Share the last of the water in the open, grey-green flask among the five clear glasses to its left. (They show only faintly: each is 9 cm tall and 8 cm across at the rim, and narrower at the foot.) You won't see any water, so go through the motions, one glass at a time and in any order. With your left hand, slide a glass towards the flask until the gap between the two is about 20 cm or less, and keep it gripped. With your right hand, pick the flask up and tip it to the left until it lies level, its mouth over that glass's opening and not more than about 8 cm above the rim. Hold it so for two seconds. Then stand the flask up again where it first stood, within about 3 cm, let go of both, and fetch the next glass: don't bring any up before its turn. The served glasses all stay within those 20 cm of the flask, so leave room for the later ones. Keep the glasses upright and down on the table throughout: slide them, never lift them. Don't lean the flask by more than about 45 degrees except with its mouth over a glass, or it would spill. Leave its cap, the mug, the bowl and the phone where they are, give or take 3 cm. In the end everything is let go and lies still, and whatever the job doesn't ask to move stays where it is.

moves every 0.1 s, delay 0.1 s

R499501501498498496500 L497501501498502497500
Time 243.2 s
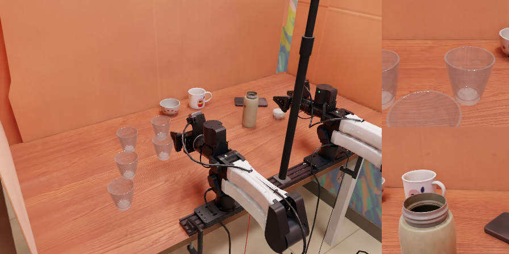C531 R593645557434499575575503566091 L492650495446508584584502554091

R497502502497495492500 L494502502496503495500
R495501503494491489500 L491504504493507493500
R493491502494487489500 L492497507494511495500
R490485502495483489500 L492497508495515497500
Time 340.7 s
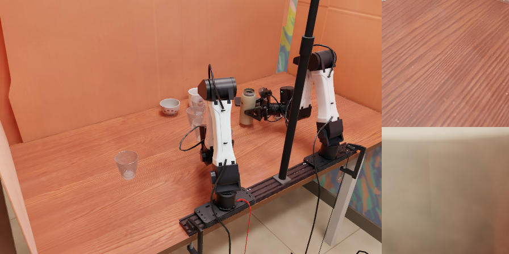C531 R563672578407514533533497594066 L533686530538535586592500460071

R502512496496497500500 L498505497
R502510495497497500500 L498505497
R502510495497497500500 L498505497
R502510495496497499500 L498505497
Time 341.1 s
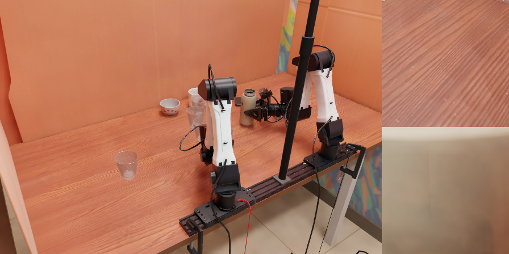C531 R563673579406514533533499595066 L533686530538535586592500460071

R502510495496497499500 L499503498498500501500
R501508495497498499500 L500500500
R500506496
R500504497499499500526 L500499500499500501521
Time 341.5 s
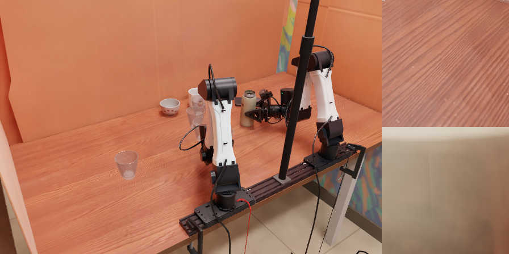C531 R564675578406515531531501595066 L533685530538536586592499460071

R501502498499499500526 L500499499500500501521
R501502499499500499515 L501493501503501501512
R501503500 L504491501504503500500
R501503500 L505491501504504500500
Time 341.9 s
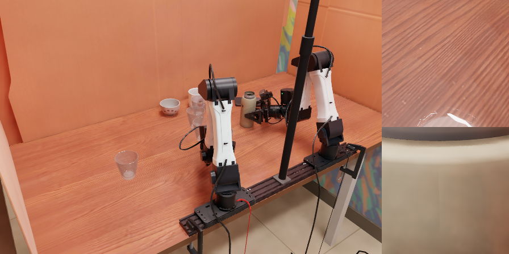C531 R563675577405514529530501596091 L531688529534540585593498463091

L505491501504504500500
L505491501504504500500
L504492501503503500500
L502493501502502500500
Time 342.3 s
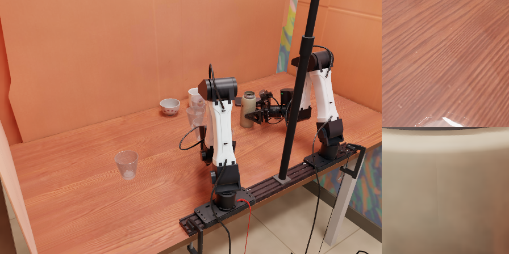C531 R564675577405515529530501596091 L532687529536539585592498462091

L501495501
L500498500
hold
hold
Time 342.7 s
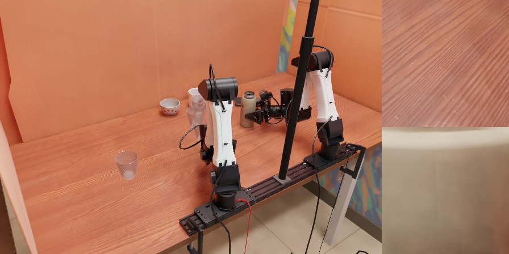C531 R564676577405515529530502596091 L533686530537537585592498460091

L496499492497500502500
L492498484495500503500
L486492477495499504500
L481492474494499505500
